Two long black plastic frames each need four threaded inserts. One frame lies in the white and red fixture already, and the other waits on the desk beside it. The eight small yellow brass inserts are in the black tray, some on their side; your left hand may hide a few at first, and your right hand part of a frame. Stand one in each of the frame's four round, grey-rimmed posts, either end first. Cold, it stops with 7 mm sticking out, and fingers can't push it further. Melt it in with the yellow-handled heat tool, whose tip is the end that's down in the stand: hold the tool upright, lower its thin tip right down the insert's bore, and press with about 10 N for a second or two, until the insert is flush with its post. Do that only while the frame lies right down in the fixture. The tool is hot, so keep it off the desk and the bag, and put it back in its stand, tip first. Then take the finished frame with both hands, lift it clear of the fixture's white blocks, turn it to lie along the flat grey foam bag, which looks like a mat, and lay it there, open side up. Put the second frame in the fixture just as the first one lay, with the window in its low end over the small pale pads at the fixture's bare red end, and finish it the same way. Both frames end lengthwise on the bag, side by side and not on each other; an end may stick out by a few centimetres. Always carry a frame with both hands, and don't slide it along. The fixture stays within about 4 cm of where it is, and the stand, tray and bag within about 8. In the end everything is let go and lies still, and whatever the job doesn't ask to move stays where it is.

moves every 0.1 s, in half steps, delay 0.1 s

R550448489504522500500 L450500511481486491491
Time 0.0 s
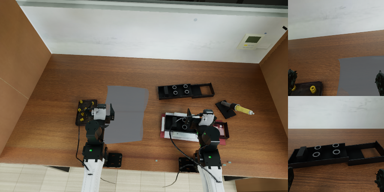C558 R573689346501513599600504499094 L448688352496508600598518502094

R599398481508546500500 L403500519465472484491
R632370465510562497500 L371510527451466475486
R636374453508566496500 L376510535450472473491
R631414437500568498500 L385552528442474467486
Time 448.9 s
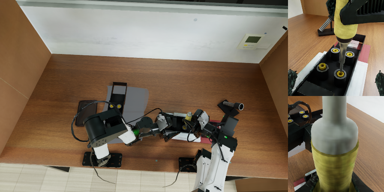C558 R553683332432534565566490574026 L545698327596512526526500403094

R504510506492502504490
R504510504490502505490
R504510504492502504490
R504512506490502505490
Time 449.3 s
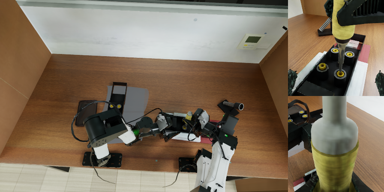C558 R554684332432534565566491575026 L545698327596512526526500403094

R506514508488502507490
R506516508488502507490
R509518510488502505490
R508516508488502505490
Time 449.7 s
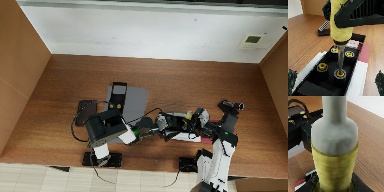C558 R554685333430534563566496575026 L545698327596512526526500403094

R506512506490502505490
R504508504494502502490
R504506502
R504506502
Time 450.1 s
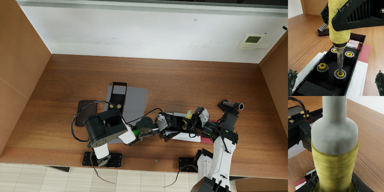C558 R555686334430535562566498575026 L545698327596512526526500403094

R504506502
R504504502
R502504500
hold
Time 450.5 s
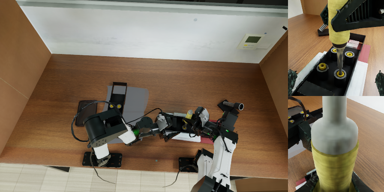C558 R555686334430535562566499575026 L545698327596512526526500403094

hold
R500512496
R498522494496502500490
R498528494
R498534492494502502490
R498536492492502502490
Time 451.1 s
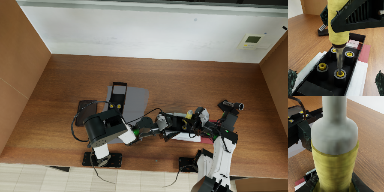C558 R555687334430535562566499575026 L545698327596512526526500403094

R498536492492502502490
R498536492494500502490
R498536492494502502490
R497538490494502500490
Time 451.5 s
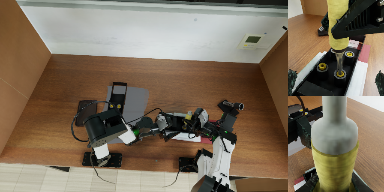C558 R555689334430535562566498575026 L545698327596512526526500403094

R497538488492502500490
R497536488492502500490
R497538490492502500490
R500538492494504498490
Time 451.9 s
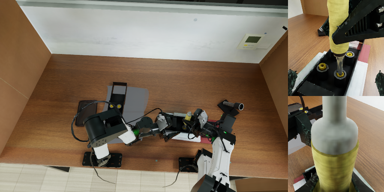C558 R555690334430535562566498575026 L545698327596512526526500403094

R502538492494504496490
R502540492492504496490
R502540492490504497490
R502540492490504497490
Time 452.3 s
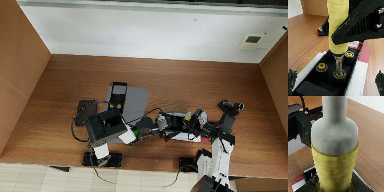C558 R554690334430533563566497575026 L545698327596512526526500403094

R504540492490504497490
R504540492490504497490
R504540492488504497490
R504540492488506497490
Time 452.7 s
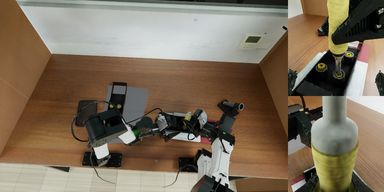C558 R554690334429533563565496576026 L545698327596512526526500403094

R504540492488506495490
R504542492488506495490
R504540492488506497490
R504540492488506497490
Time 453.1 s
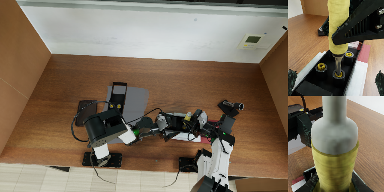C558 R554690334429533563565496576026 L545698327596512526526500403094

R504540492488506497490
R504540492486506497490
R504540492486506497490
R504540494486506497490
R504540494486506497490
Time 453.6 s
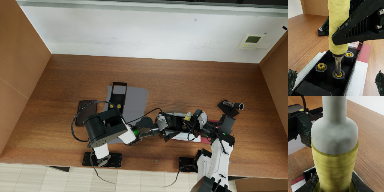C558 R554690334429532563565495576026 L545698327596512526526500403094

R504540494486506497490
R506540494486506497490
R506540494486506497490
R506540492486506497490
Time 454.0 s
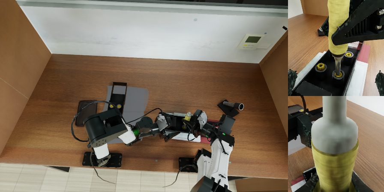C558 R554690334429532563565495576026 L545698327596512526526500403094

R504540492486506497490
R504540492486504497490
R504540492486506497490
R504538492486506497490
R504540492486506497490
R504540494486506497490
R506540494486506497490
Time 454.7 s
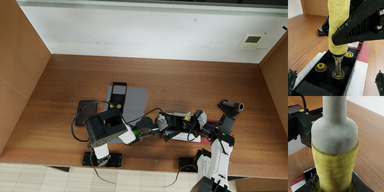C558 R554690334429532563565495576026 L545698327596512526526500403094

R506540494486506497490
R506540494484506495490
R506540492484506495490
R506540494486506495490
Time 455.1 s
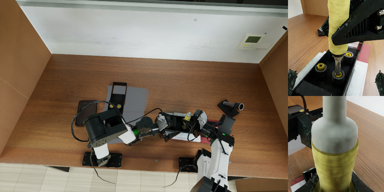C558 R554690334429531563565495576026 L545698327596512526526500403094

R506538494486506495490
R506538494486506495490
R506538492484506495490
R506538492484506493490
R506538492486508493490
R507538490483508491490
